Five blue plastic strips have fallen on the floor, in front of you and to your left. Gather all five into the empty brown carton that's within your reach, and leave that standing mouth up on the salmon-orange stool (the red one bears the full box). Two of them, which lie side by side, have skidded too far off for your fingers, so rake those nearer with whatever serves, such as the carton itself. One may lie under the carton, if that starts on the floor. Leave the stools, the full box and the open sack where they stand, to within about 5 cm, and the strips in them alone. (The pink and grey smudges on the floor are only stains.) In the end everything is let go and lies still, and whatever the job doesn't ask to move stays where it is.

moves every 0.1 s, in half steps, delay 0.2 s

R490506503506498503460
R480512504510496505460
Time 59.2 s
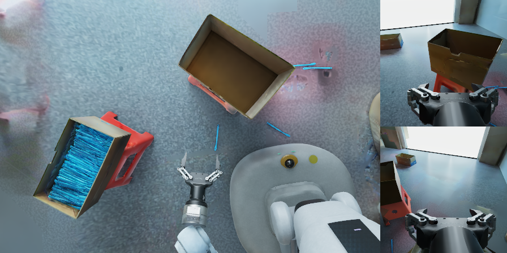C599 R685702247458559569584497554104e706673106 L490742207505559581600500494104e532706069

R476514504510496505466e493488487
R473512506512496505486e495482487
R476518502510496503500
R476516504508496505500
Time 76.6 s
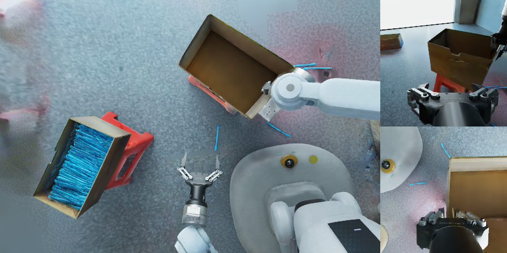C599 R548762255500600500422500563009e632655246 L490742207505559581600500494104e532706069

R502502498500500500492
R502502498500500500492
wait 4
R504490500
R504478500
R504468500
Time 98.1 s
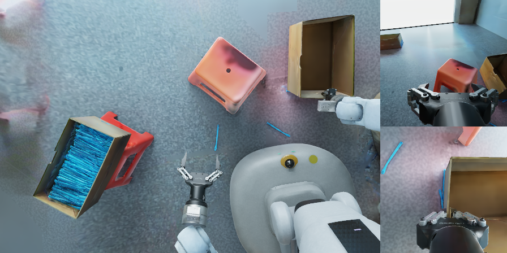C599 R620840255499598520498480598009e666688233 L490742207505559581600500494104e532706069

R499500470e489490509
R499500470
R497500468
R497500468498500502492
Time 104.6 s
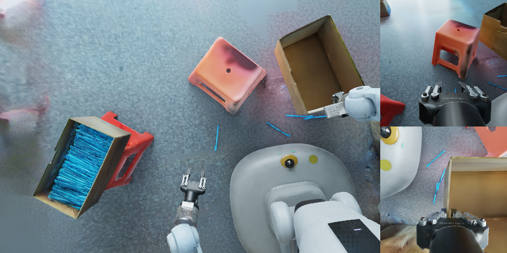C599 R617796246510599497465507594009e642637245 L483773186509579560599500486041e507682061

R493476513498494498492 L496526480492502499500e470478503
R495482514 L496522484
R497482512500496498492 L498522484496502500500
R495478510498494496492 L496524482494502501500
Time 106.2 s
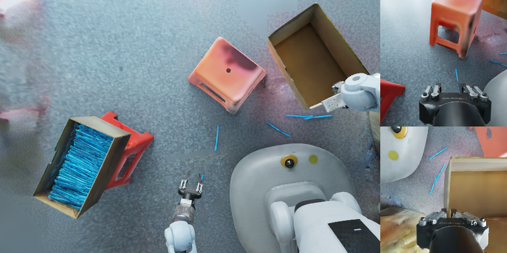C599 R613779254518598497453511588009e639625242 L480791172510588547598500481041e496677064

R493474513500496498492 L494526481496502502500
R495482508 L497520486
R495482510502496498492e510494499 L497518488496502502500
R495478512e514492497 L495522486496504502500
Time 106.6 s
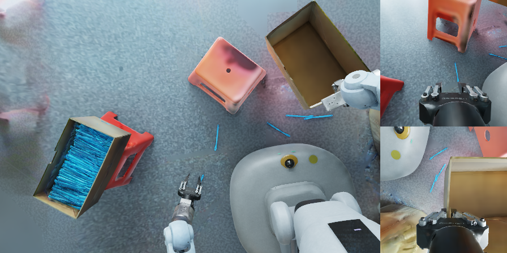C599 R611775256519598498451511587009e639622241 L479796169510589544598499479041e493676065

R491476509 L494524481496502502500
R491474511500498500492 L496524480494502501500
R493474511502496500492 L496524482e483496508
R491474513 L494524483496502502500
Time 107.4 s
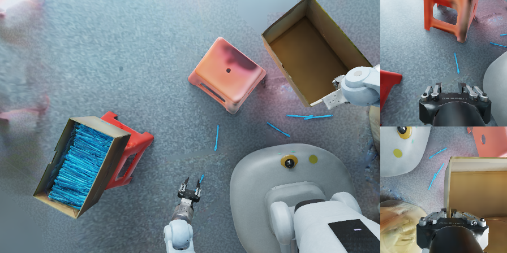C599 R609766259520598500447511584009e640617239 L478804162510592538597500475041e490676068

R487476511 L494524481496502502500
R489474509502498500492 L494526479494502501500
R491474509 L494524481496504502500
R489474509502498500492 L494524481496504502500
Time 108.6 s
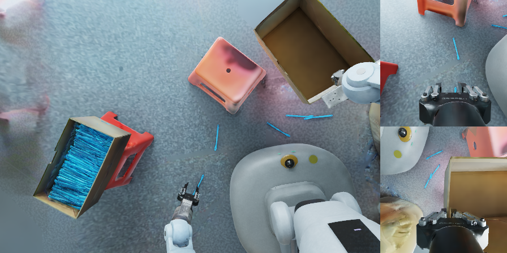C599 R602753263518598504443507582009e642610236 L475818151509595530596500470041e487679071

R481476506502498504492 L494522481496502502500
R487482505 L496518484
R486486503502498502492 L497518486496502502500
R480488500500496502492 L496520484496504502500
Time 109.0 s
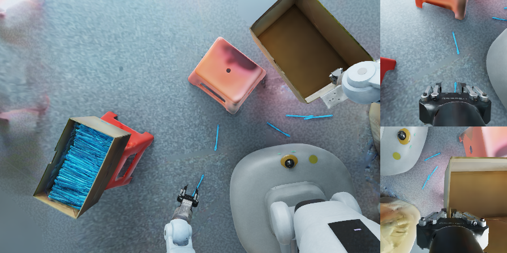C599 R599749264516599505442505581009e643609235 L474822148509596527595500469041e487681072

R476486500500496504492 L494522479496504502500
R476486502502496504492 L494522479496502502500
R476486504 L496524480494502501500
R474486502500496502492e506506503 L496524480
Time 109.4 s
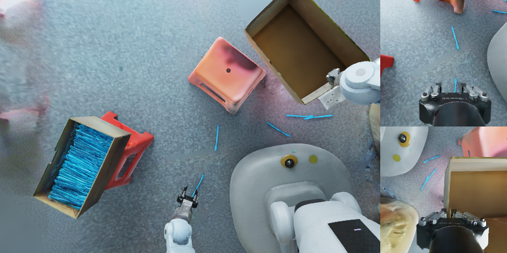C599 R595746264514599506439504579009e643608235 L474826144508597524594500467041e486682073

R476486502500496504492e510506503 L494522479496502502500
R482492502 L496518482
R480496500500498502492 L495518486496502502500
R474496500500496504492 L496522482496502502500
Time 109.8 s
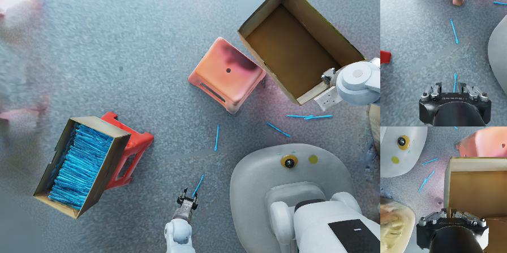C599 R591744264512599506437503578009e643608235 L473829141508597521594500466041e486684074

R472498495500496504492 L496522480494502501500
R474498496500496504492 L496522478494502501500
R472498495500496504492e501516508 L496522480496502502500
R472498497500496504492e503518510 L494524479496502502500
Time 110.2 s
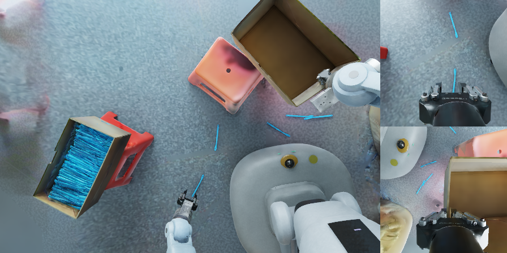C599 R585744263509599506435501576009e642609235 L472834137507598517593500464041e485686075

R472500495498496502492 L496524480496502502500
R480500498 L498518484496502502500
R478502496500496502492 L498518482496502502500
R476504496500496504492e501516508 L496520482496502502500
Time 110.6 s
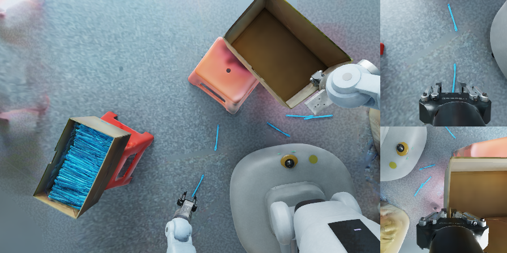C599 R580743262507600506432501574009e641611237 L471838133506599514593500463041e485688076

R472506493500496504492e501522510 L496522480496502502500
R474506494498496504492 L496524480496502502500
R474506496 L498524480496502502500
R472504495500496502492 L498524480494502501500
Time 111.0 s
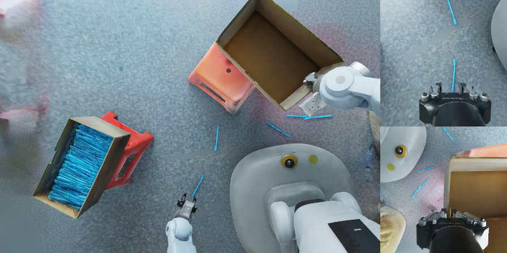C599 R576744261505600506430499572009e640613238 L471841130505599512592500461041e486690077

R472504493498496504492 L496522480
R480504496e505520509 L497516486498500502500
R482506498500496502492e505524511 L500518482496500502500
R478510494 L500520482496502502500
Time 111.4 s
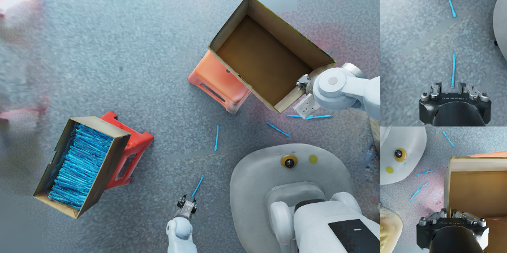C599 R571745260503600505428499569009e638615239 L470846126504600509592500460041e486693079

R477510492498496502492 L496522480496502502500
R474510494 L498524478496502502500
R476510496500496504492 L498524480496502502500
R476510494500496504492e503528510 L498524480496502502500
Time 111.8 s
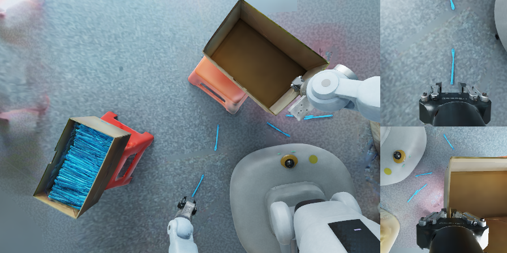C599 R566747259502600504426499567009e637619240 L469850122503600506591500459041e487695080

R476510494498496502492e503532512 L496524480496502502500
R481510492 L498518484
R480510496500498502492 L497518486498502502500
R480514496500496504492 L498522484496502504500
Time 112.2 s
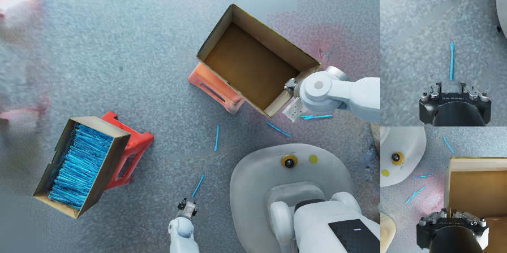C599 R562750257500600503424498565009e635623242 L469854118502600503590499457041e488698081

R480516496 L500522482
R482514496498498502492 L499520484498502502500
R482512496498496502492e501532508 L496518484
R484510497e505534509 L499518486498500500500
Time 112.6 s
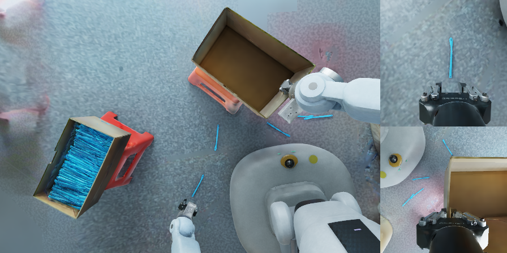C599 R559752256499600503423497563009e634627243 L468858115500600501590500456041e489701083

R488512495 L499512490
R492514499 L500504496
R494514499500498502492
R494512499 L502502498
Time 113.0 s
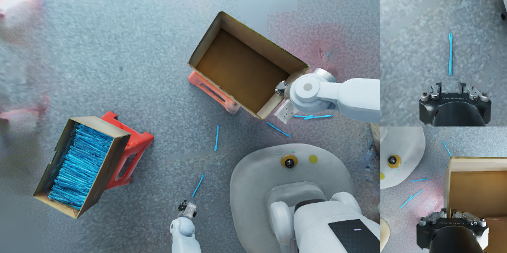C599 R556755255498600502422497562009e633631244 L468860113500600500590500456041e490702084

R496512500e505526507
R496512500e507528507
R496510498 L500502498
R496508500 L500502498498502502500
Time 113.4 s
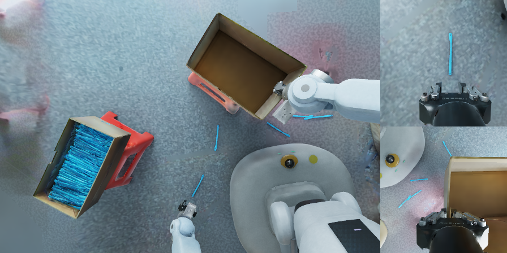C599 R555757255497600502421496561009e633634244 L468861113500600500590500456041e490702084

R496508502
R494508499 L502502504
R494508499e506522505
R496506502e508524505
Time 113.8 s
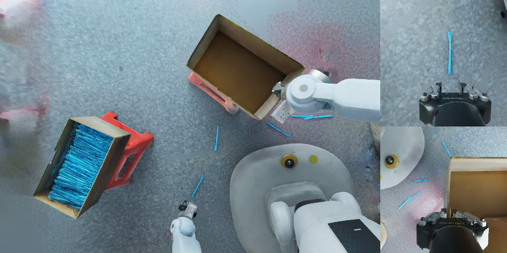C599 R555759255497600502421497561009e633637245 L468861113500600499589500455041e490703084

R498506498
R500508502
R502508502
R500506502
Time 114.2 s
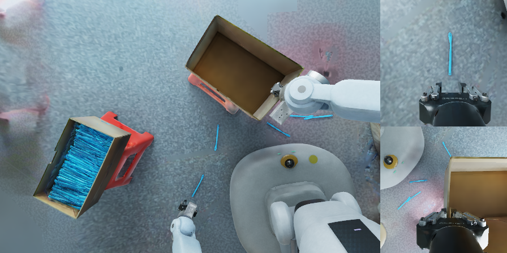C599 R554760254497600502421497561009e634639245 L468861113500600500589500455041e490703084

R502506502
R502506504e508518503
R500504502e508518503
hold
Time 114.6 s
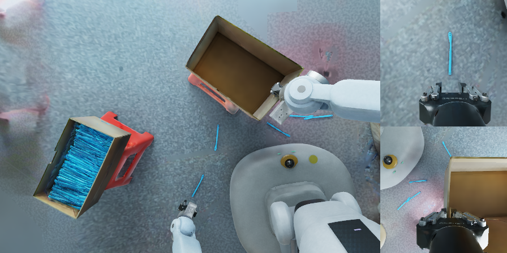C599 R554762255497600502420496561009e634640245 L468861113500600499589500455041e490703084

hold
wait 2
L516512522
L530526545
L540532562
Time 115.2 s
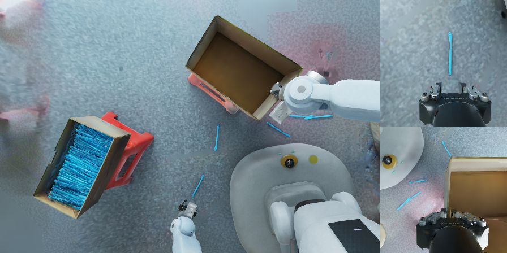C599 R554762255497600502421496561009e635642246 L468862114499600498589500455041e491705085

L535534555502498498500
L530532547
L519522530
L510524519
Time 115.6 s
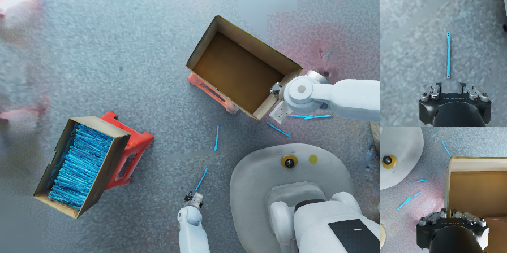C599 R554762255497600502421496561009e635642246 L476869125500600500590500456041e494711090

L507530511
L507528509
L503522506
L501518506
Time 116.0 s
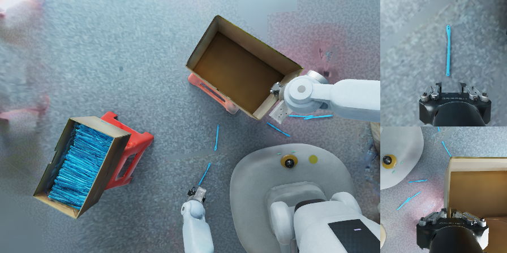C599 R554762255497600502421496561009e635642246 L478874128500600500590500456041e496716094

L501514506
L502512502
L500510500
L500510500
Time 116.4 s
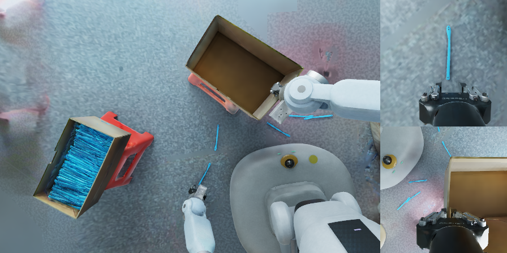C599 R554762255497600502421496561009e635642246 L479877129500600500590500456041e498719097

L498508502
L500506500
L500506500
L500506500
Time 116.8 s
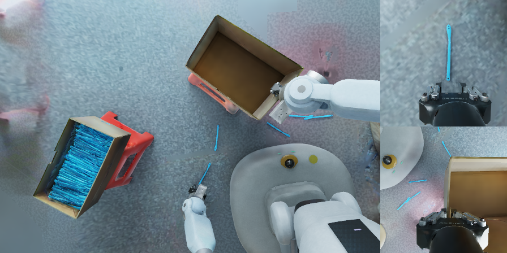C599 R554762255497600502421496561009e635642246 L479879129500600500590500456041e498720099

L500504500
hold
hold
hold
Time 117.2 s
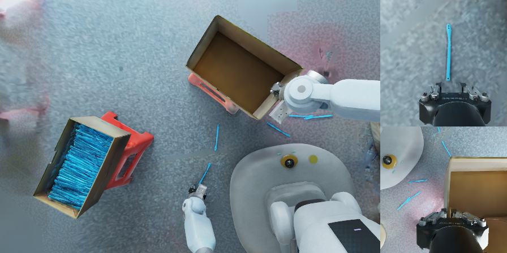C599 R554762255497600502421496561009e635642246 L479879129500600500590499456041e498720098

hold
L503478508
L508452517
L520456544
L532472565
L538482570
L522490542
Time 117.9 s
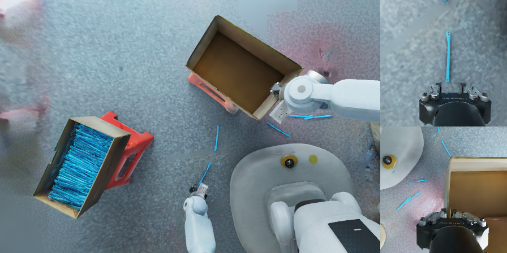C599 R554762255497600502421496561009e635642246 L482872135500600499590500456041e497717095

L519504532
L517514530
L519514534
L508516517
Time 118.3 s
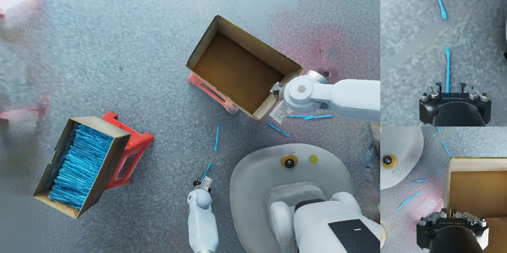C599 R554762255497600502421496561009e635642246 L485872142500600500590500456041e498719097

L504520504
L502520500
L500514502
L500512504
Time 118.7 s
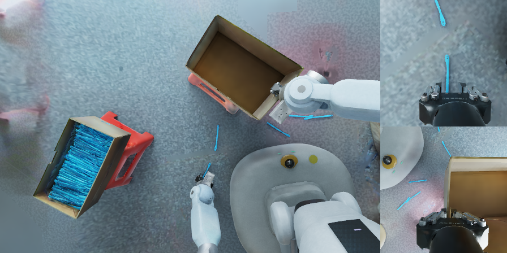C599 R554762255497600502421496561009e635642246 L488876145500600500590500456041e500722101

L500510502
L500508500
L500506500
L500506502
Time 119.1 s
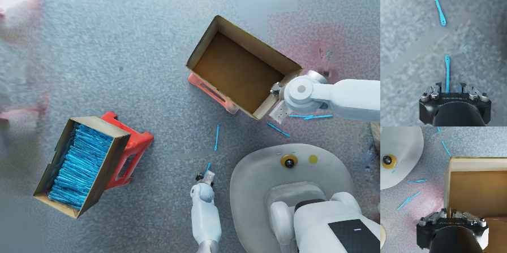C599 R554762255497600502421496561009e635642246 L487878145500600500590500456041e501724104

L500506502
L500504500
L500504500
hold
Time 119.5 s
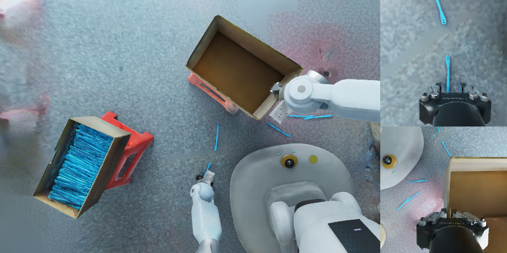C599 R554762255497600502421496561009e635642246 L487879146500600500590500456041e501724104

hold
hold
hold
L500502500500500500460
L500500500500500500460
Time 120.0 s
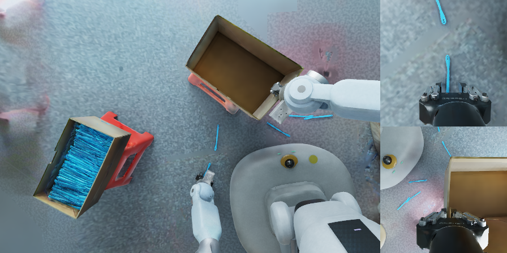C599 R554762255497600502421496561009e635642246 L487879146500600499590499456041e501725105

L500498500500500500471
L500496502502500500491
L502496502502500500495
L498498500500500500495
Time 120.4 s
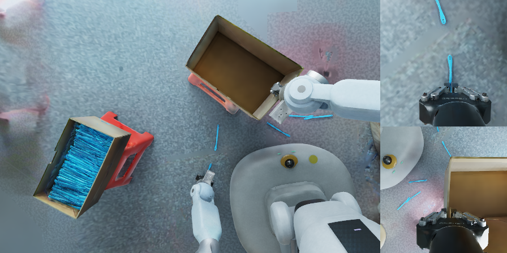C599 R554762255497600502421496561009e635642246 L488879146500600500590500456005e501724104

L496498502500500500495
hold
hold
hold
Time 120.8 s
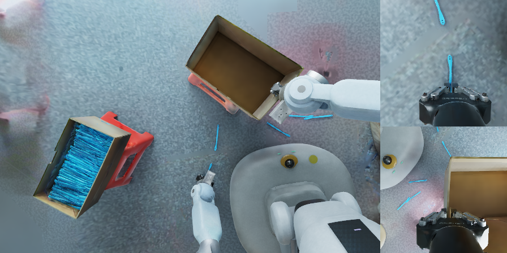C599 R554762255497600502421496561009e635642246 L488879145500600500590500456005e501724104

hold
R500500500500498500534 L500488502
R500500500500498500534 L502476504
R500500500500500500527 L502472504
R502500500500500500509 L503472506500502498495
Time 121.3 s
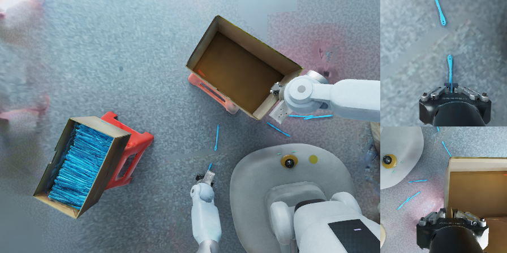C599 R554762255497600502421496561033e635642246 L487876146500600499590500456005e500723102

L504470504
L502470504
Re506512501 L504472504500502498495
Re508514501 L504472504
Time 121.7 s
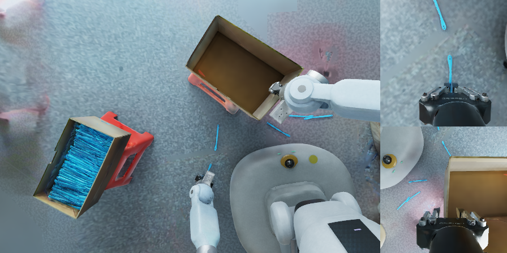C599 R554762255497600502421496561041e635642246 L488870147501600499589499455005e497720099

R498496496 L501472508502504500495
R500486498 L505474511502506498495
R500480502 L505474513
R500478502 L503474512500504498495
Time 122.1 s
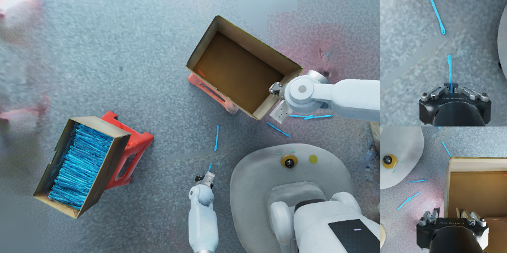C599 R554761255497600502421497561041e636643246 L488865149502600500588498453005e495716096

R500478502 L507474513500504496495
R500478502 L503474512500504496495
R500480502e512504501 L503474512500504498495
R500480502e512506501 L503474512500504498495e499492492
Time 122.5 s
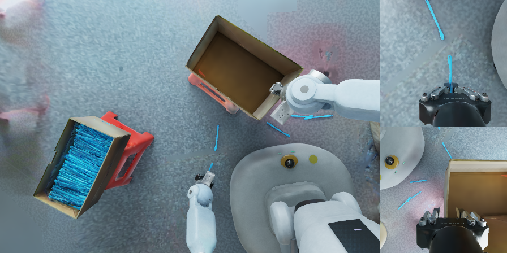C599 R554757255497600502421496561041e637641246 L489860151504600500587497450005e492714095

R498482500 L507476515500506496495e499494492
R500482500 L506478517500506496495
R500478502 L504476516502506498495
R500478502 L502476518502506498495
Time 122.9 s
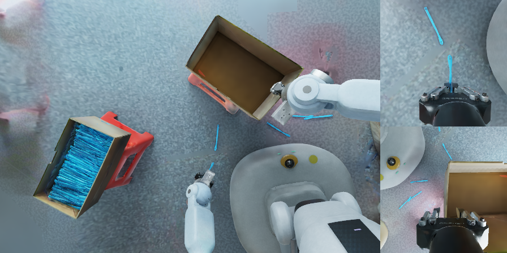C599 R554753255497600502421497561041e638640246 L490855154506600500585495448005e491712094

R500478502 L507478515500506496495
R502480504 L504478516500506498495
R500480504 L506478519500506498495
R500478502 L508476519502506496495
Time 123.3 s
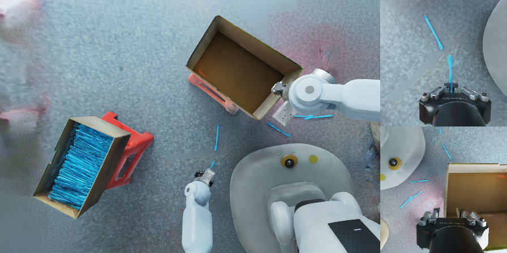C599 R554749255497600502421497561041e639638245 L490850158508600501582494444005e488710094

R500484500 L503484514
R502486502 L505486513500504498495
R506486501500504502500 L507482515500506496495
R506482503e522504500 L504478522502508496495e498498502
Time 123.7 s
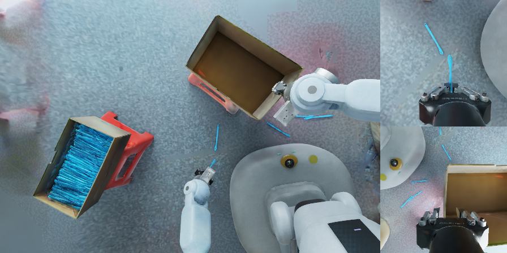C599 R554746255497600502421497561041e640636245 L491846160510599501580492441005e486709095

R504482500498504502500 L506480521502506496495e500500500
R502484498498504502500 L508480521502504496495
R506484501500506502500 L506478519502506496495
R506482501500506502500 L504478522502508496495
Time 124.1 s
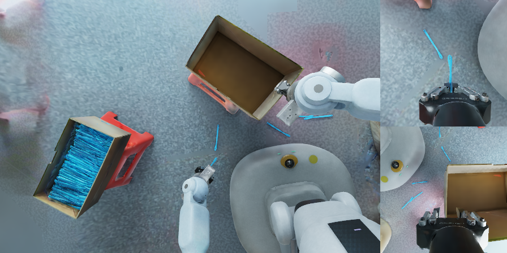C599 R555743254496600501423496563041e642636245 L492842164513599502577491437005e484708095

R504482500500504502500 L506480523502508498495
R510488499498504502500 L506480523502506498495
R516494498496504502500 L508480519500506496495
R518498498496506502500 L504478520502506496495
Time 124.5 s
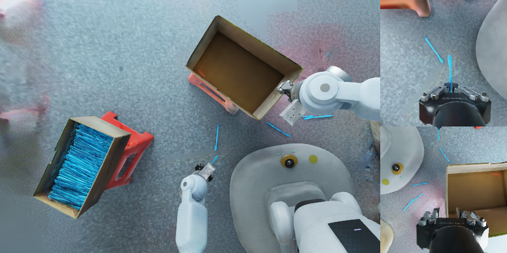C599 R557740254494600500425496566041e645635244 L493838169515599503574490434005e482706097

R516498498498506502500e518492496 L506478523502508496495e500502502
R516500496498506502500e516488496 L506480521502508496495e504504502
R518498500498506502500 L506480525504504496495
R518498500498506502500 L504478522502506498495
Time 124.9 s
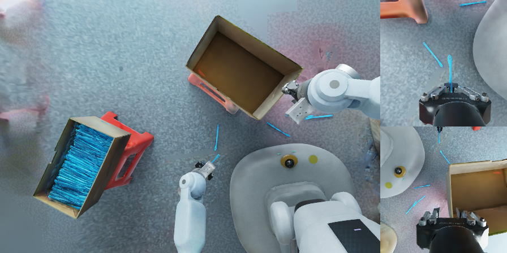C599 R559740253493600497428497569041e649634244 L494834172518598502571489430005e480706098

R516498499498504502500 L504478522502506498495
R516502498498504502500 L506480523502506498495
R516506498498504500500e511490495 L508480519502506496495
R516508496496504500500e508486497 L506478521504506496495
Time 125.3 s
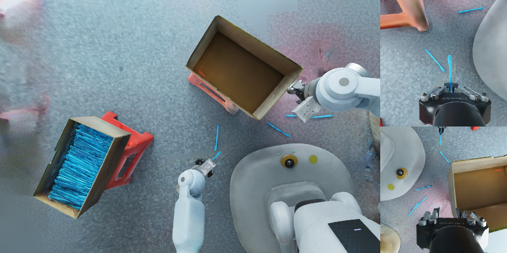C599 R563740253491600496431497572041e653633243 L495829177520598503567489427005e479705099

R518506500498504500500 L504478520502506498495
R518506500498504500500 L504478520502506498495e500504504
R518506498498504500500 L504478522504508498495e502504502
R518508496498504502500 L506478521502506496495
